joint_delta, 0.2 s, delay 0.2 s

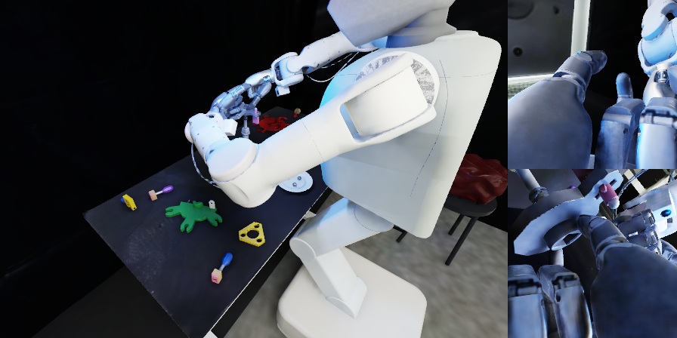R joints 108 -38 -27 97 -52 -11 -14, 507 8 251, 1 61 -79, -100 -1 -2, 31, tips -48 -74 201, -47 -118 202, -26 -75 100, -5 -78 93, 13 -85 83. L joints 58 -40 28 73 -12 54 5, 443 63 354, -55 -66 51, 57 -74 -35, 22, tips -42 80 195, -42 110 195, -25 77 99, -4 79 94, 15 84 84. Camera -80 660 622, 51 -60 -62, -77 -64 0

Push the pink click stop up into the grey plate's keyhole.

R500499500501498499500469t500500500i500500500m500500500l500500500 L607514426441446458388502i500500500
